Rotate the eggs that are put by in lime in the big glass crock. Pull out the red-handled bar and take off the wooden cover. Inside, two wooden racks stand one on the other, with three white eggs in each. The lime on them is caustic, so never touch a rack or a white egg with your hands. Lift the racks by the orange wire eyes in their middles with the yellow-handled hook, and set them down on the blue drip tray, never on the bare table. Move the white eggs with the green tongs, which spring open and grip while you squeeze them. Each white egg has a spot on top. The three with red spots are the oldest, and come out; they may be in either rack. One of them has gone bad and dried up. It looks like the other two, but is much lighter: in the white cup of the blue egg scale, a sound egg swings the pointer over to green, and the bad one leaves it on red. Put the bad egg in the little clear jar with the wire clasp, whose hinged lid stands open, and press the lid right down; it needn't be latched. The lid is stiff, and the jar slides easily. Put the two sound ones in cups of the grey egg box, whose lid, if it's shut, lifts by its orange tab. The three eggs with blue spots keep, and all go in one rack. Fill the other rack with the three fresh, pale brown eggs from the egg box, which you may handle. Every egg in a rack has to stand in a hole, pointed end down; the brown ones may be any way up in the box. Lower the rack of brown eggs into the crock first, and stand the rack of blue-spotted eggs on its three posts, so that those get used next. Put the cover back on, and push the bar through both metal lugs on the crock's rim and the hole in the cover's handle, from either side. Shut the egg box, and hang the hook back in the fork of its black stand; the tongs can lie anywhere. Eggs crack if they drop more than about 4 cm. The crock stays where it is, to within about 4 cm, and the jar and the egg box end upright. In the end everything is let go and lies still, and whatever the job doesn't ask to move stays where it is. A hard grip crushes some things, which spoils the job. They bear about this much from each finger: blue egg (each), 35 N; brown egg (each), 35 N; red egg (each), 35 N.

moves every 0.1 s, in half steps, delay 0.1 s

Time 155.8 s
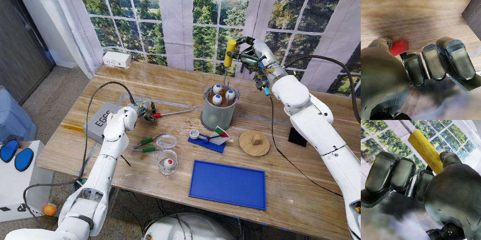C554 R545627416416532544453498412021e608633273 L471721418530595507475501597019e437659289

R500572498
R498552498
R498540498
R498528498
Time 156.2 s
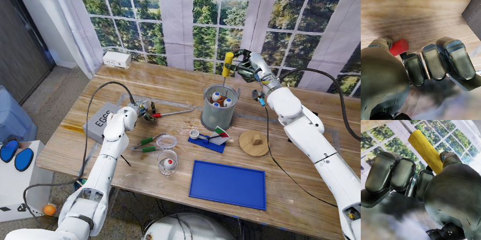C554 R545638416416532544453497412021e606637272 L471721418530595507475501597019e437659289

R498524500
R501518494
R501516485
R504514479
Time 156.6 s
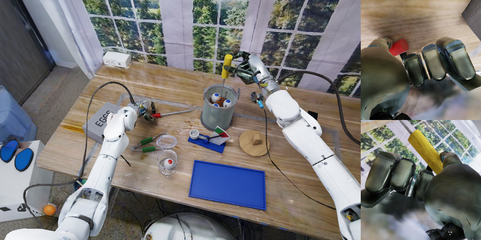C554 R544640415416531544453498412021e606638271 L471721418530595507475501597019e437659289

R508514478
R506514478
R504512481
R504512489
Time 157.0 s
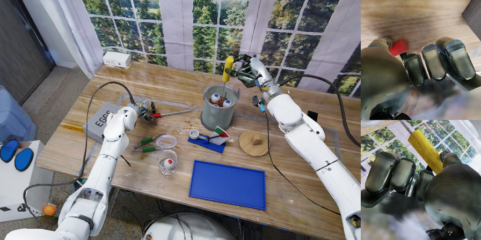C554 R545640411416531544453498412021e608638268 L471721418530595507475501597019e437659289

R503512495
R504510497
R504512499
R504512499
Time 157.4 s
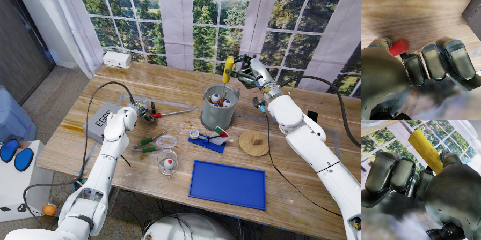C554 R545640410416531544454498411020e608638267 L471721418530595507475501597019e437659289

R502512500
R502512500
R502512500
R502512500
R502512500
R502510500
R500508498
R500506498
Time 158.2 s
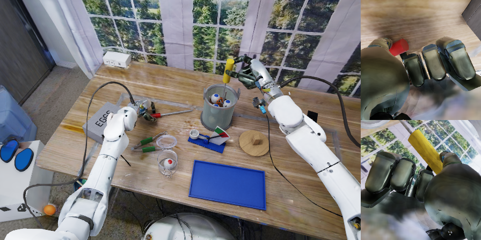C554 R545641411416532544453497412020e608638267 L471721418530595507475501597019e437659289

R502504500
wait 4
R500484498
R500468498
R509428496500502500490
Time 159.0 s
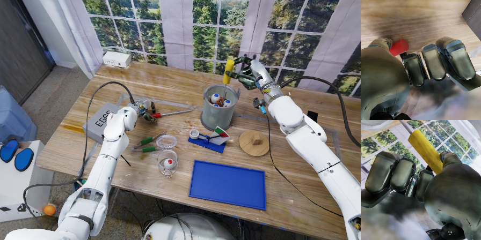C554 R545641410416533543453497412020e609638267 L471721418530595507475501597019e437659289

R521396494
R559388481504510499490
R594400468504518499490
R615428460504520497490
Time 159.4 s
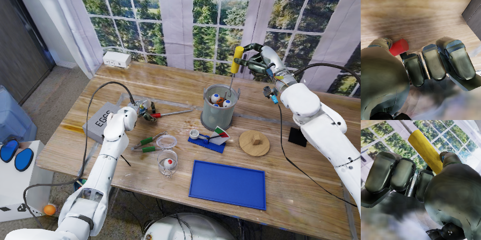C554 R553624407418532547449495414020e615632265 L471721418530595507475501597019e437659289

R616444456502520498490
R624468454500522498490
R627480451502520498490
R631496451500520498490
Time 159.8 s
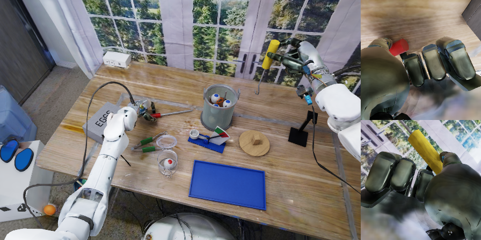C554 R573614400424532557439496421020e623627254 L471721418530595507475501597019e437659289

R631504449500520498490
R619522453500520498490
R610540457500520498490e503506430
R593574462498520500490e491528441
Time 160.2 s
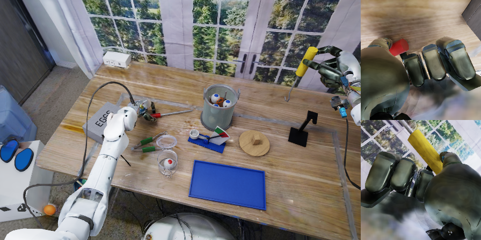C554 R598613390433532567429497430020e628621237 L471721418530595507475501597019e437659289

R580592469498520502490
R562618472496520503490
R552630476498520502490
R545640477498520502490
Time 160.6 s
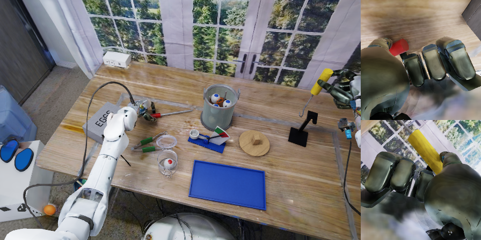C554 R616632384445532577418499442020e625628227 L471721418530595507475501597019e437659289

R543644478496520503490
R541636480496518503490
R541628480497516505490
R530594486499512504490
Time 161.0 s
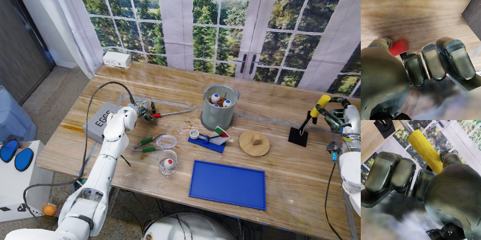C554 R626657380456533584411498454020e620637224 L471721418530595507475501597019e437659289

R519564490498508502490
R507526497
R502504500
R498494502
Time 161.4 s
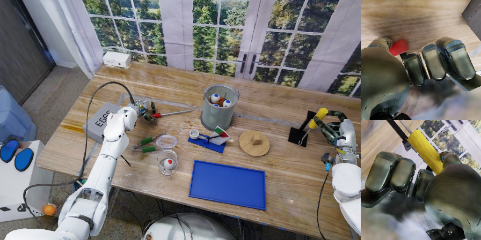C554 R629669378459534585409497458020e617642224 L471721418530595507475501597019e437659289

R498494502
R500496502
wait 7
R504502509
R510506520
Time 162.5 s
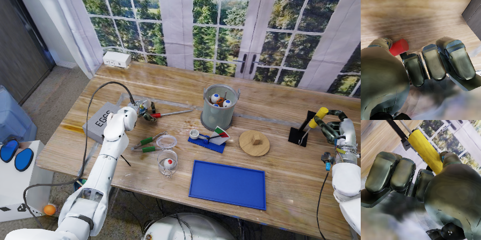C554 R629669378459533585409497458020e617642224 L471721418530595507475501597019e437659289

R514506530502500502490
R517504535
R517504535
R515500536
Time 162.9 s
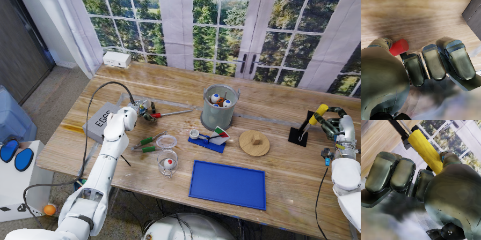C554 R632670384459532586409497458020e616644230 L471721418530595507475501597019e437659289

R512500528
R510502522
R507506513
R501508506
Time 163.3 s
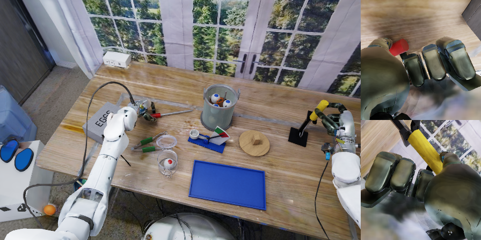C554 R635671389460532586409497458020e615645235 L471721418530595507475501597019e437659289

R498508500500500500538
R498506500500500500538
R500502500500500500527
R500502500498500500505
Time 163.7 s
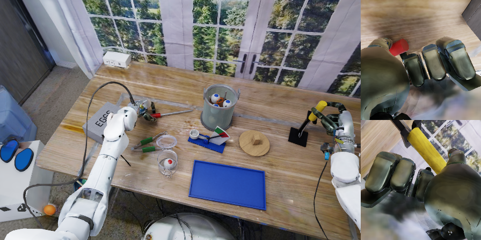C554 R635672389460532586409497458050e614646236 L471721418530595507475501597019e437659289

hold
hold
hold
hold
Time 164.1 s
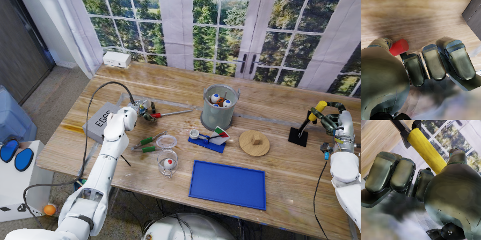C554 R635672389460532586409497458052e614645235 L471721418530595507475501597019e437659289

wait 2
R506496487
R512492475
R519486448500498498500
R519482427499494496500
R489492409491480485500
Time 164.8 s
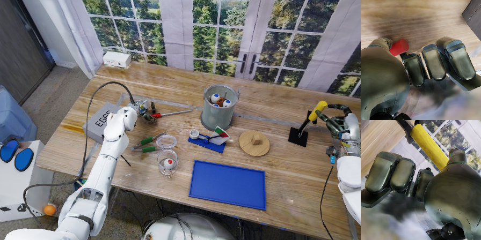C554 R637669383458532585410497457052e617642229 L471721418530595507475501597019e437659289

R456504398485466476500
R431508407483460473500
R424512421483460473500
R405508449483458473500
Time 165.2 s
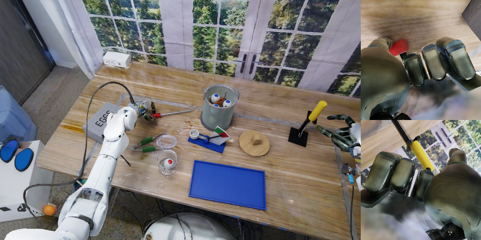C554 R627668365446546571422505437052e624628216 L471721418530595507475501597019e437659289

R395508471483460473500e509468494
R396514498485458474500e506494521
R409522515488460478500
R432542537487460476500
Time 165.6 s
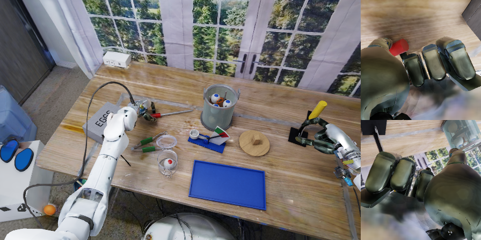C554 R609671360439563549443508418052e627621215 L471721418530595507475501597019e437659289

R447560551487460474500e490554596
R460572567487462476500e471574615
R458570577490462480500
R464566578490462480500
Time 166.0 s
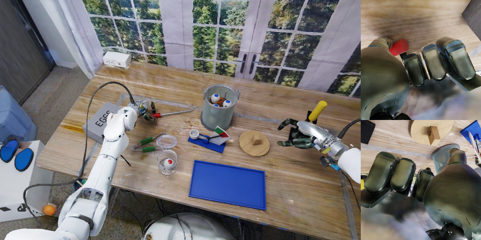C554 R597686366443579522472506404052e625629232 L471721418530595507475501597019e437659289

R464562576490464481500
R475540560494476489500
R480518543497486494500
R494506522499494496500
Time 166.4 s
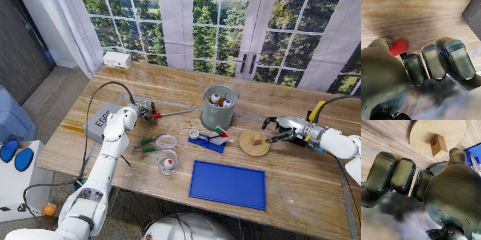C554 R590701379452588501497500400052e615635261 L471721418530595507475501597019e437659289

R496500509
hold
R496502499
R496502499
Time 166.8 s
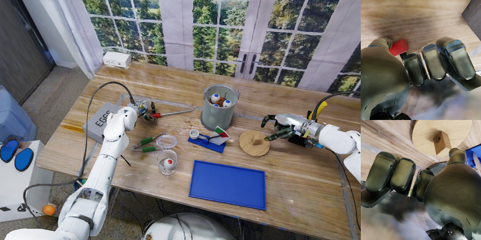C554 R590701381453588501498500400052e613634265 L471721418530595507475501597019e437659289

R496504499
R496504499
R496502499
R496502499
R496502499
R496502499
R496502499
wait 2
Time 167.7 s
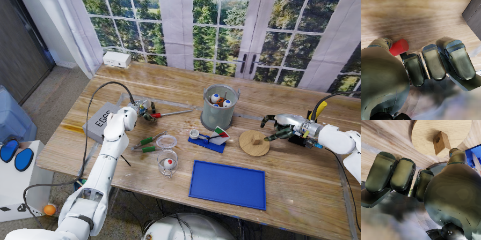C554 R590701381453588501499500400052e613634265 L471721418530595507475501597019e437659289

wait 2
R490514500
R482526499500496500500
R473540499498494500500
R472542503500496500500
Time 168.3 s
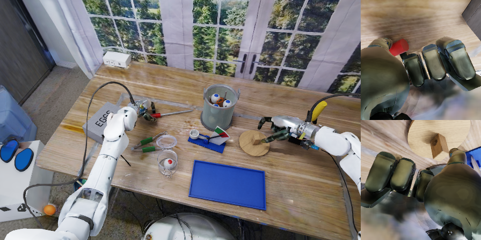C554 R588704380453588500500500400052e612635266 L471721418530595507475501597019e437659289

R476530504
R486522501
R496512501500500500460
R500506500498500500460
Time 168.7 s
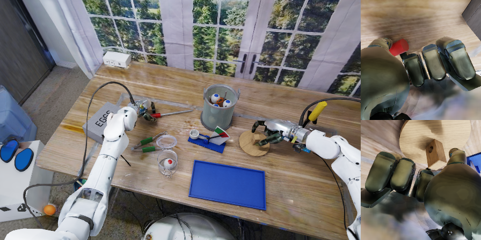C554 R583711381453588499502500400040e608636270 L471721418530595507475501597019e437659289

R503498504500500500474
R502498502500500500478
R502498502500500500478
R502498502500500500478
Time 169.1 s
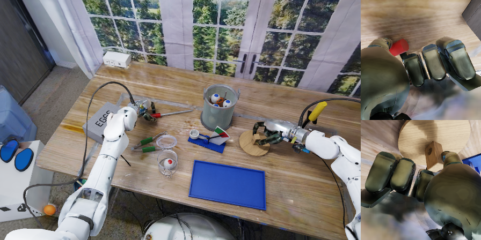C554 R583712381453588499503500400024e608636271 L471721418530595507475501597019e437659289

R502484502
R502470502
R503442506
R503422507
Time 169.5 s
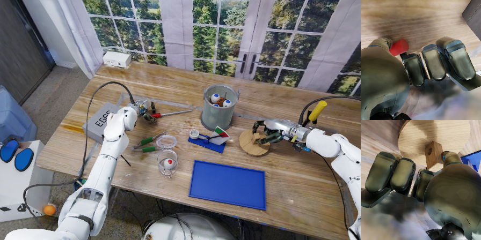C554 R582708380453588498503499400024e609636269 L471721418530595507475501597019e437659289

R495398515
R486382521
R481372526504502499490
R479368528
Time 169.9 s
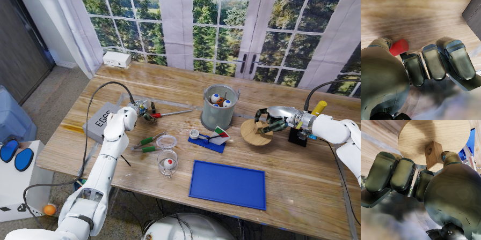C554 R580692382453588497503498400024e614633264 L471721418530595507475501597019e437659289

R479366530
R477366531504502499490
R467386543
R455404551
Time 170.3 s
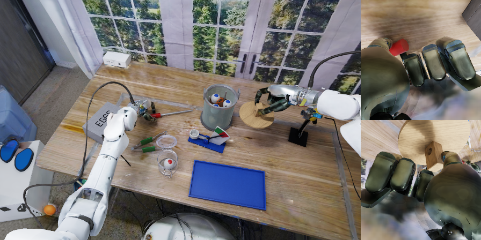C554 R575666388453588498501499400024e616628267 L471721418530595507475501597019e437659289

R431438566502502502490
R417462579
R406482585
R405486587
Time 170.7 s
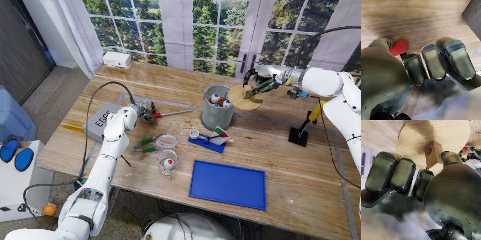C554 R561657401454589500500500400024e609624279 L471721418530595507475501597019e437659289

R415494577
R426502569500502502490
R461512540
R484518513
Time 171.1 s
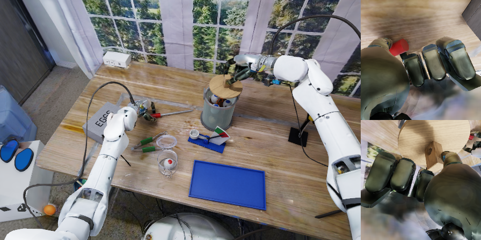C554 R547658415453588500499500400024e597621292 L471721418530595507475501597019e437659289

R505514503
R504504501
hold
R500496502
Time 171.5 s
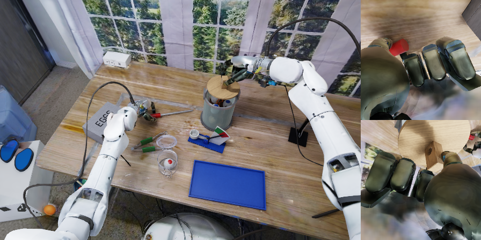C554 R545660416453588500499500400024e595621293 L471721418530595507475501597019e437659289

R500496502
R500496502
R500496502
R500496502
R500496502
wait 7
R500506498500502500490
R499514496502506500490
R499524496
R501532494
